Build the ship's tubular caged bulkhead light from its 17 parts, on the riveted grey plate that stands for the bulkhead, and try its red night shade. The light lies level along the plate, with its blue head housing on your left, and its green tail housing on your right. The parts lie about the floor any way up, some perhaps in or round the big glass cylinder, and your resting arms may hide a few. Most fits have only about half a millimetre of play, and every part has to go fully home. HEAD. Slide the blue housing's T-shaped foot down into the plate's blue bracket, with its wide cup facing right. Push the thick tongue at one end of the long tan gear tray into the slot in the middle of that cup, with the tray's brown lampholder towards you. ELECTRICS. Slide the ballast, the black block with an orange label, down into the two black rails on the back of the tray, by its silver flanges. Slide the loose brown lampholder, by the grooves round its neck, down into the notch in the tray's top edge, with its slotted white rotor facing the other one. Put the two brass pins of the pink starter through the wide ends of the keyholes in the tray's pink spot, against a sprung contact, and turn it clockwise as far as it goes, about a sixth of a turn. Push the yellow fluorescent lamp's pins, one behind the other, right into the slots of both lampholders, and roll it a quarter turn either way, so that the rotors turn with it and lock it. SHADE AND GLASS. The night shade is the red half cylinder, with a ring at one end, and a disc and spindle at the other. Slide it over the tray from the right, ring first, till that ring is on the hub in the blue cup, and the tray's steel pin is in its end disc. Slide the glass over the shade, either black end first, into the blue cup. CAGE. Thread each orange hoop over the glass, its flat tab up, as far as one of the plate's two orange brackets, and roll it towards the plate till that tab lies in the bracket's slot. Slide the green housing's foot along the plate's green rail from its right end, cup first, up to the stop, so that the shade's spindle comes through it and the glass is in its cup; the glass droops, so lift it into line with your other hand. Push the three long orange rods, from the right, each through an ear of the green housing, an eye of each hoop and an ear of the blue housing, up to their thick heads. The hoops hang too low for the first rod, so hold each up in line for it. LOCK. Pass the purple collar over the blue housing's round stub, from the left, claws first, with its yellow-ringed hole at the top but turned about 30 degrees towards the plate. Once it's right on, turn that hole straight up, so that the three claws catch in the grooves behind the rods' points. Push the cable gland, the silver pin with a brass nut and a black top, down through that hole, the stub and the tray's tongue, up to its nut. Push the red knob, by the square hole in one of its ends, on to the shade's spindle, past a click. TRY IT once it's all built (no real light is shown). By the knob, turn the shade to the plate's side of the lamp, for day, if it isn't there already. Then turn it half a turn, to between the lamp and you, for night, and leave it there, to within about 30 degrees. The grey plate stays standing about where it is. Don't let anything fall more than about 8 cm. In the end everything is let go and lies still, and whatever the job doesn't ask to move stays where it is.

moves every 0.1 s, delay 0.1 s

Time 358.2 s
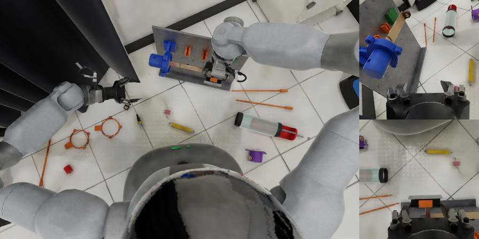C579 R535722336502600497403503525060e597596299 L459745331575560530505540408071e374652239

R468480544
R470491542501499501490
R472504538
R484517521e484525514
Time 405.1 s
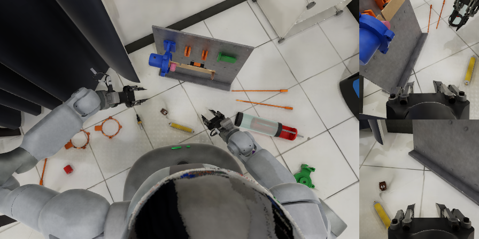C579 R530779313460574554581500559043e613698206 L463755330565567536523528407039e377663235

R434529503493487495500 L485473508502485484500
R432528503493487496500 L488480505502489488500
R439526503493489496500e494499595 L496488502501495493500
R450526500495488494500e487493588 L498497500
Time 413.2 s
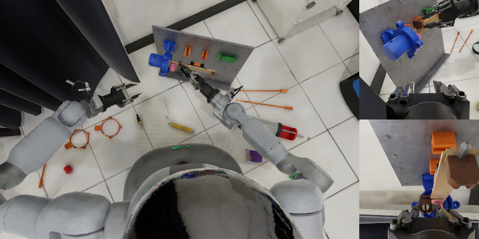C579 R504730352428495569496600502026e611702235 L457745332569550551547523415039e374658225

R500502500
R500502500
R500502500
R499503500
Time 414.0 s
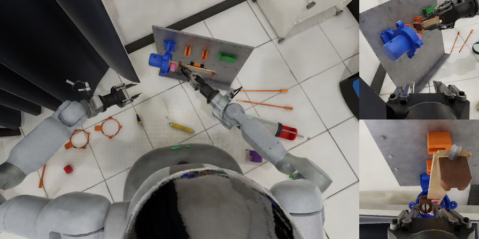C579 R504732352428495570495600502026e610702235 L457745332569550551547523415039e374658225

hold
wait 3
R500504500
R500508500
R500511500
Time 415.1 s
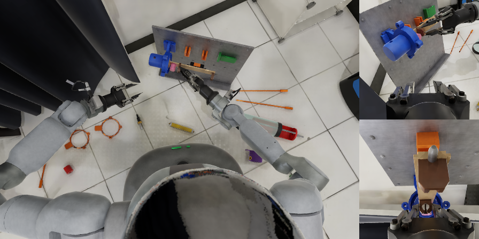C579 R504737352428495569495600503026e608703236 L457745332569550551547523415039e374658225

R500504500
R500504499
R500504499
R500504499
R500503499
R500503499
R500503499
R500503499
R500503499
R500503499
R500503499
R500503499
R500503499500500499516 L508513493498504505491
R500503499500500499516 L516526485496509510491
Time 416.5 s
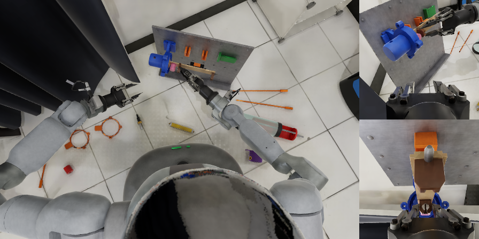C579 R504737352428495569495600503026e608703236 L457746332569552550545523414038e374659226

R509503491500500500514 L528539477494514515494
R517499484 L532548473493517519500
R528499475 L536549471493519519500
R534497471 L535551471493519520500e529537530
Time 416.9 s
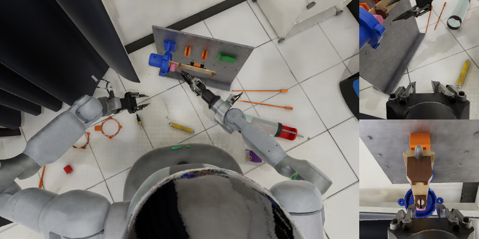C579 R508740347428496569496600502040e612701232 L468763322562572530520523405032e379668234

R531511468502501488500 L533552471493519520500e535538533
R526523467504501478500 L535551470492519519500
R522527467506499472500 L529548474493517519500
R522533468507499468500e521478483 L527545477494515517500
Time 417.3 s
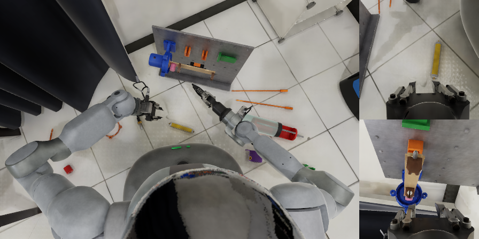C579 R520748334429509570518598506040e622693224 L482784311543590505487512402032e393681248

R529527468508498467500e522475483 L519535482495511513500
R536524467508499468500 L513527486496508510500
R545517469509499468500 L503515494498504506500e517510506
R547516465508497468500 L501506498e507507498
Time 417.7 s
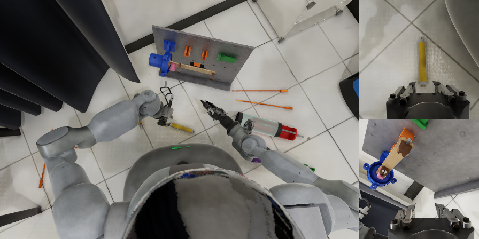C579 R534761321439533572563576518040e632683218 L490796305527596493470502405032e406688260

R546509469508497470500 L498502501
R544505474508497473500
R532501481506497481500
R525499487504497486500
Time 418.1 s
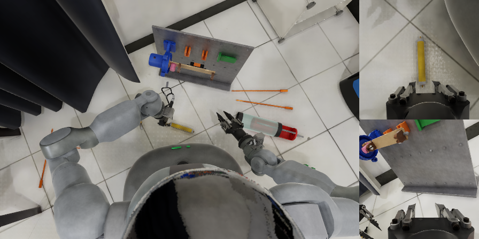C579 R552766309454546576587540528040e640670216 L490797304526596493470501405032e408689260

R512497495503498493500
R502496499e500498496
R498496501e499501495
R498496503
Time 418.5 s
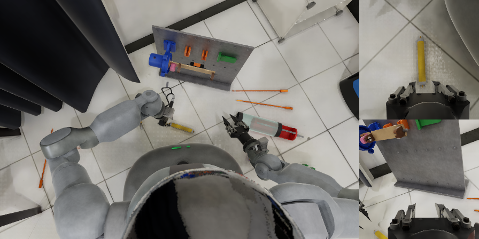C579 R557767306457549576590531531040e641666216 L490797304526596493470501405032e408689260

R497495504
R497496503
R498497502
R499498502
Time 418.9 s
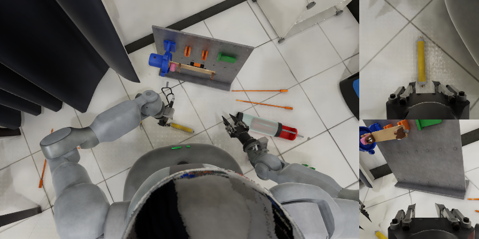C579 R557766307457548576590531531040e641666215 L490797304526596493470501405032e408689260

R499498501
hold
hold
hold
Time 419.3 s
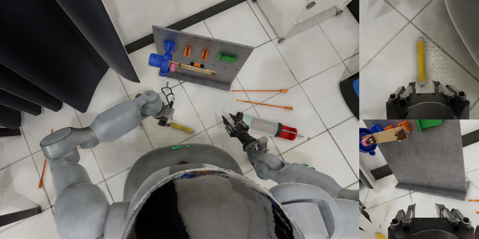C579 R557766307457548576590531531040e641666215 L490797304526596493470501405032e408690260

hold
L505513499
L509526499
L508530496
L504529497
L502523498
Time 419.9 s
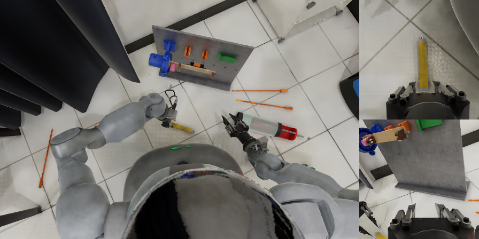C579 R557766307457548576590531531040e641666215 L494806304527596493470501405032e413693260

L502518498
L500513499
L501510499
L500508499
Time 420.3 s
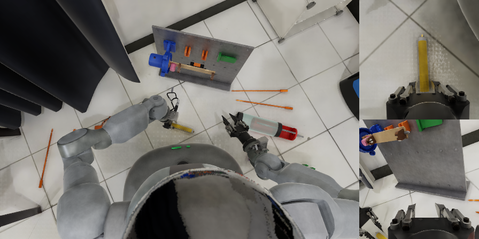C579 R557766307457548576590531531040e641666215 L495813304526596493470501405032e418696260

L501506499e505505496
L500504499500500500468e503504496
L501501499499500500468
L500500501500500500480
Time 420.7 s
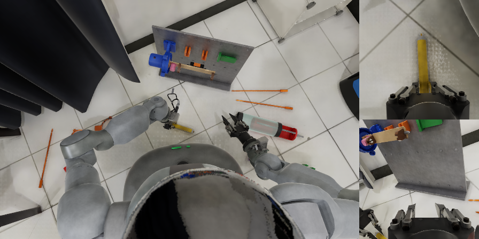C579 R557766307456548576590531531040e641666215 L495815303526596492470501405020e419697259

L499500501500500500481
L499500501500500500481
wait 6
L500485500
L500471500
L502463489493495495490
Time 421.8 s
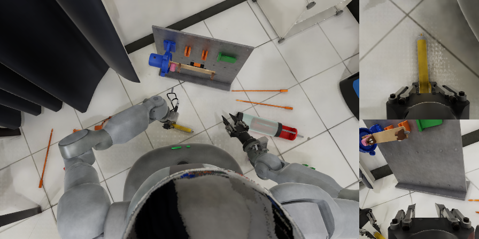C579 R557766307457548576590531531040e641666215 L494812303525596492470500405020e417696259

L504462476486490492490
L498472474482486491490
L501480474481485489490e489505479
R487499496493500506493 L499482481482485490490e492505480
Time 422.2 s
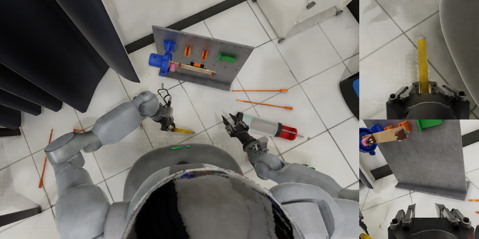C579 R557766307457548576590531531040e641666216 L495798294540589477484482403020e410694255

R473497491487499512493 L498479486482485490490
R457489490482498518495 L500471494483484489490
R449488487478499522500 L500467497482483489490
R446485487477499523500 L501465503483484489490
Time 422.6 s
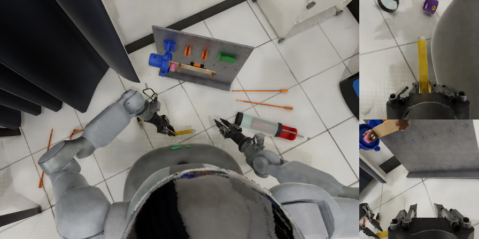C579 R545765301446556563581555521035e642666217 L495788288560573467501458409020e406694248

R446488486477498524500 L502464509485484489490
R451488490480499522500e488523498 L501471510488487491490
R458491491481500518500e486525497 L500479509491491493490
R466492495486500515500 L501490505495495497490e494493505
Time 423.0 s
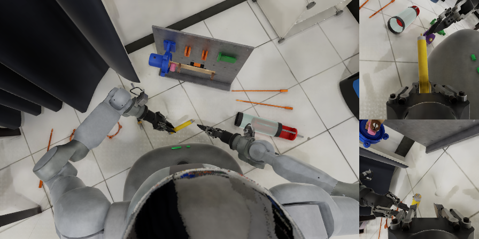C579 R525762294427555541560580499035e639672218 L496775290577555468510440420020e404694244

R473494497490500512500 L500498502e493491507
R486498499494501506500
R494499501
R498500501
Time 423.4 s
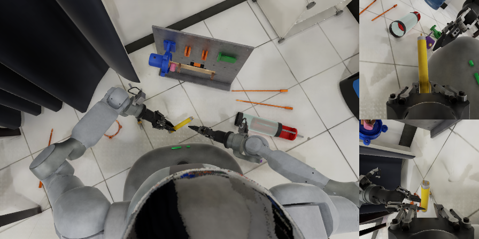C579 R516760292421550534549586487035e635677218 L496773291579553469512438423020e402692245

R498499501
hold
hold
hold
hold
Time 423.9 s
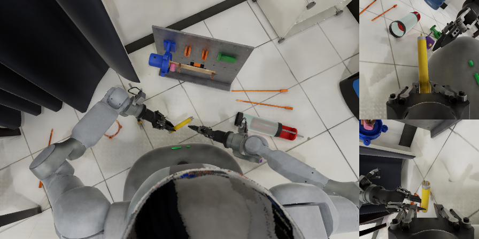C579 R516760292421550534549586487035e635678218 L496773291579553469512438423020e402692245

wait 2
R490508504498500500500
R480515508496500500500
R476514509
R479513508
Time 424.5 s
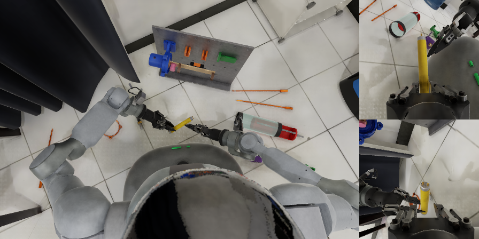C579 R511764294421552533549586484035e631683219 L496773291579553469511438423020e402692245

R485511505
R489508503
R494504501500500500465
R498501500500500500465
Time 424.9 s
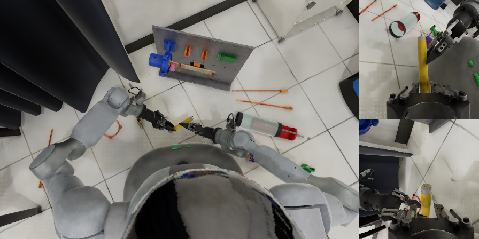C579 R505767296421551533549586484029e626689221 L496773291579553469511438423020e402692245

R500501500500500500477
R500500500500500500480
R500499500500500500480
R499499500500500500480
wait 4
L500500500500500500514
L500500500500500500510
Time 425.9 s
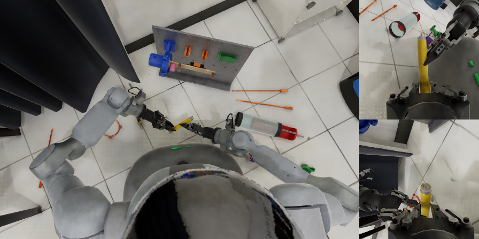C579 R505768296421552533549586484020e626690221 L496773291579553469511438423020e402692246

L500500500500500500508
hold
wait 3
L493495503
L486490506
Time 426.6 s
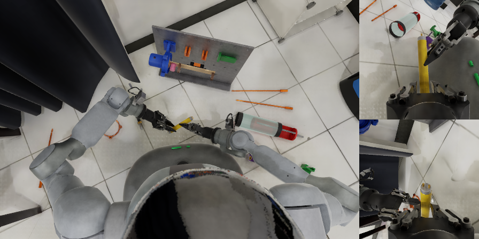C579 R505767296421551533549586484020e626690220 L496773291579553469511438423028e402692246

L475484513
L471480515
R504493509495505502490 L466476522510497500500e471473495
R507486518489511504490 L464474526518494500500e462467481
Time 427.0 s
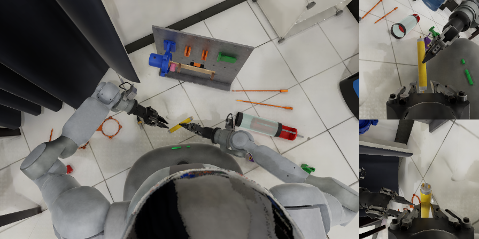C579 R505767297421552533547585479020e626690220 L484764298580554473513442419028e394685243

R510476529485517506490 L468477522524493501500
R512470534481521508490 L480479519529492500500
R511466535480522509490 L483479516530492500500
R511466535480522508490 L481477518529492500500
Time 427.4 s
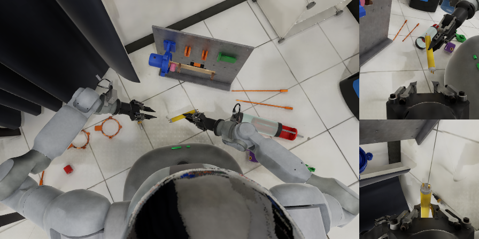C579 R509759307426555539531579448020e625691219 L473757307579561503524474406028e382674232

R510466532479523508490 L481478517525492500500
R509464531480523509490e478520495 L480481515522493500500e487478472
R508463532480522509490e468527496 L484486511517495500500e492485479
R509463534479524510490 L487489509513496500500
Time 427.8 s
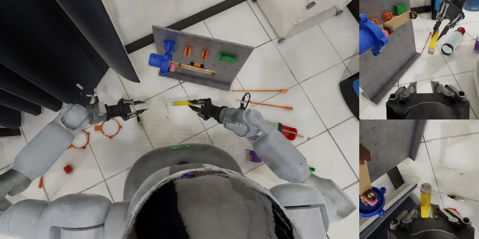C579 R514747318434562542502557418020e619696220 L465749314577555533534509407028e375663219

R510469543486518508490 L493494505507498501500
R511479547492511505490e465524527 L498500500
R512492541496506502490e465522521
R507495533499503502490
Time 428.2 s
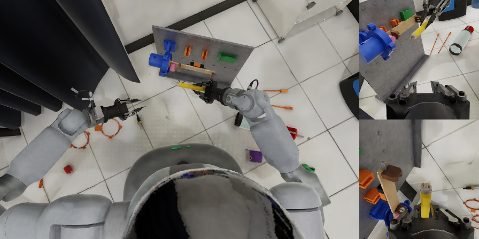C579 R518737336438566544478539411020e607705226 L462747316575553540537517409028e374660217

R505500518
R503500507e492504502
Re493504498
hold
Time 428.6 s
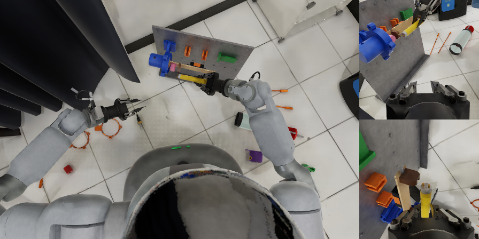C579 R519737340439566544478539411020e602708229 L462747316575553540537517409028e374660216

hold
hold
R502502500499501501490
R504502500498502502490
R503501500e479509494
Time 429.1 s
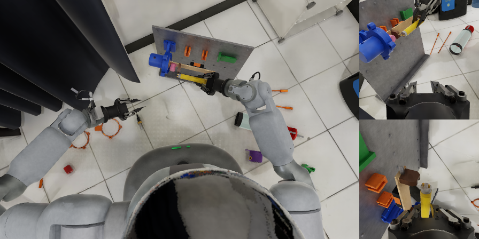C579 R519737340438565544476538411020e600708229 L462747316575553540537517409028e374660216

R502501501e473512495
R498498503
R499499502
hold
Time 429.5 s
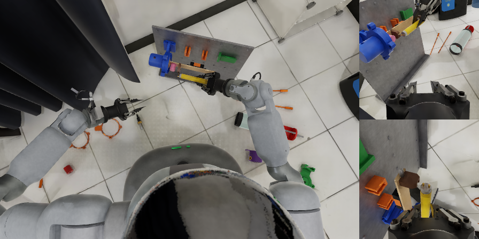C579 R520737340438565544475537410020e594711227 L462747316575553540537517409028e374660216

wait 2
R501499501
R501499502
R501499503e486505500
R501499503e483506500
R499498504
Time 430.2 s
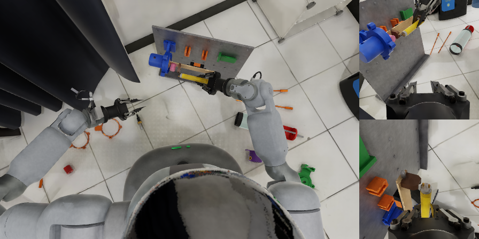C579 R520737341439566544476537410020e592712227 L462747316575553540537517409028e374660216

R501499503
R501499503
R501499503
R501499504
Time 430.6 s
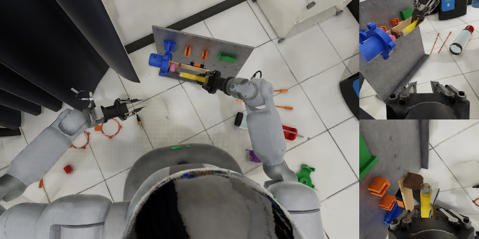C579 R520737342438565544475537410020e590713228 L462747316575553540537517409028e374660216

R501499504
R500499502e495502502
Re495502500
hold
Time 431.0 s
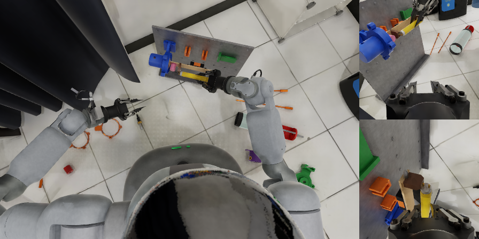C579 R520737343438565544475537410020e589713229 L462747316575553540537517409028e374660216

hold
hold
R500500501499499500490
R500500501499498501490
R500499503
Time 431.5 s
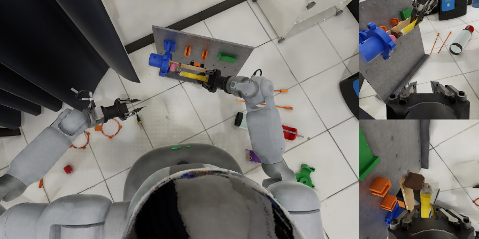C579 R520737343438565543476536410020e589713229 L462747316575553540537517409028e374660216

R502501503
R502500503
R501500503
R501499504
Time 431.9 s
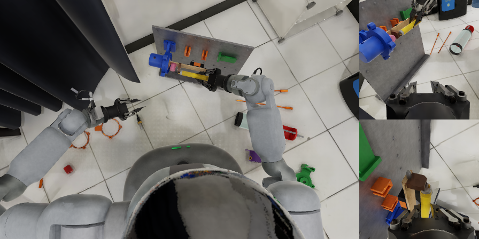C579 R521737344437565543476536410020e589713230 L462747316575553540537517409028e374660216

R501499505
R501500505
R501500504
R502499504
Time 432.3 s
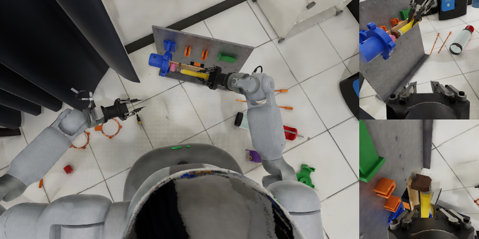C579 R521737346437565543476536410020e589713232 L462747316575553540537517409028e374660216

R502498505
R502499504
R501499502
hold
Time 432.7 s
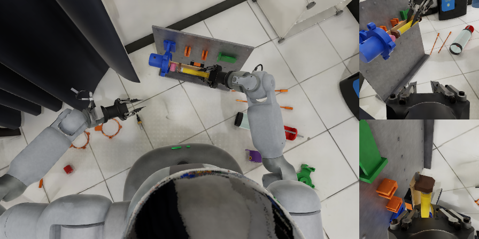C579 R521737347437565542476536410020e589713233 L462747316575553540537517409028e374660216

hold
hold
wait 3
R499500501509500497490
R498501501518501495490
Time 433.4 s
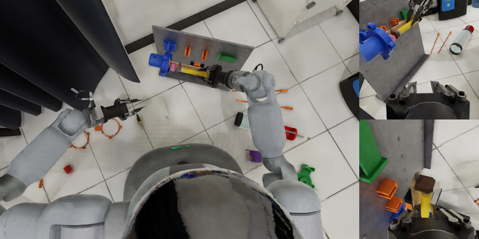C579 R521737348437565543477538410020e589713232 L462747316575553540537517409028e374660216

R497502499522501494490
R497501498524501493490
R497502498525501493490
R497502498524501494490
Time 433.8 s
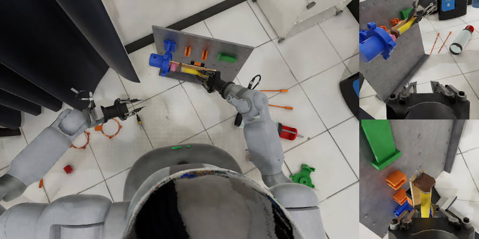C579 R521737348443551564481568429020e590712217 L462747316575553540537517409028e374660216

R497502499523501494490e508492473
R497502499524500494490e509492479
R497503498524500494490
R498503498524500494490
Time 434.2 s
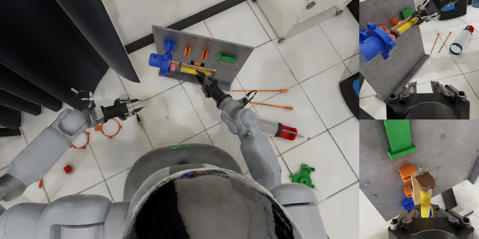C579 R521737348446528580487591459020e592709206 L462747316575553540537517409028e374660216

R498503499524500494490
R498504499523501494490
R497504499523501494490
R497504499523501494490e498505516
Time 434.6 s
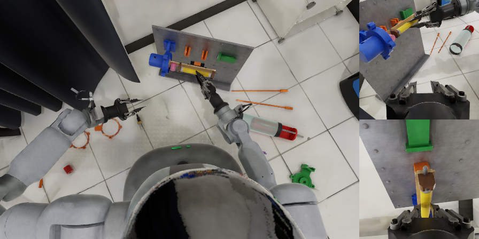C579 R521737347448497585496600501020e592710205 L462747316575553540537517409028e374660216

R497505499523501494490e498506522
R497506499524500494490
R497507499519500495490
R497508499514500495490
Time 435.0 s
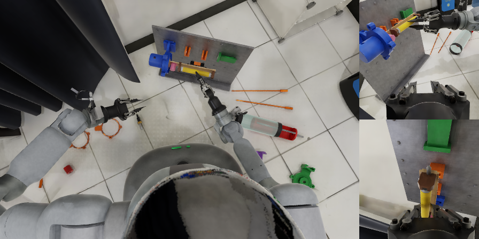C579 R521736347448474581502595532020e590712212 L462747316575553540537517409028e374660216

R497506499507500497490
R497506499
R497505499
R497503499
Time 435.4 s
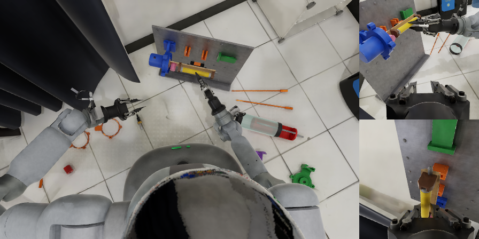C579 R521738347447467578505591542020e588713217 L462747316575553540537517409028e374660216

R497502499
R497502499
R498502499
R498502499
R498502499
R498502499
R498501500
R498501500
R499501499
R499501499
R498502500
R499502500
R499501500
hold
R499500499
R499499498
R499499499
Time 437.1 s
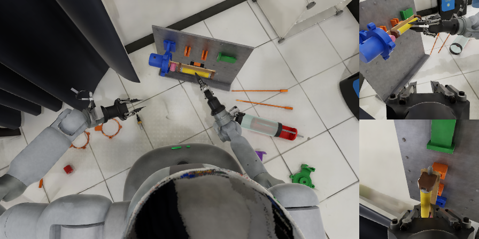C579 R520738347447468579505591541020e588713217 L462747316575553540537517409028e374660216

R499498499
R498498499
R497498499e507498503
R496498499e507498504
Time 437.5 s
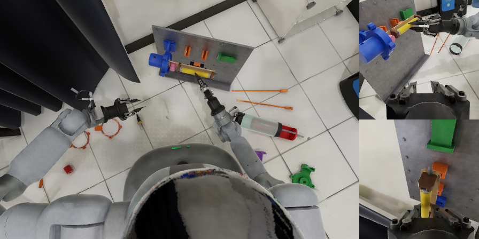C579 R520738347447468579505591541020e588713217 L462747316575553540537517409028e374660216

R495498499
R495498499
R496498498
R498499499
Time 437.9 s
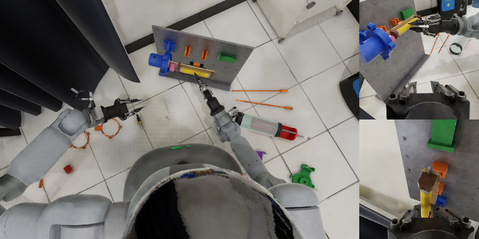C579 R520738347447468579506591541020e589712218 L462747316575553540537517409028e374660216

R499500499
R501501499
R502503499e509498505
R502504499500500499490e510497505
R501504499
R502503499
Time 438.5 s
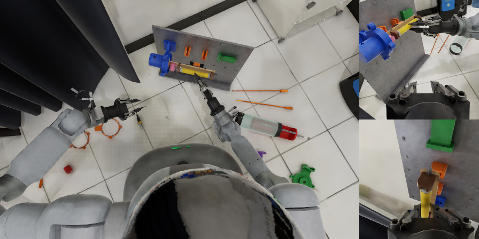C579 R520738347447468579506591541020e591712219 L462747316575553540537517409028e374660216

R502503499499500499490
R502503499
R502503499
R502503499
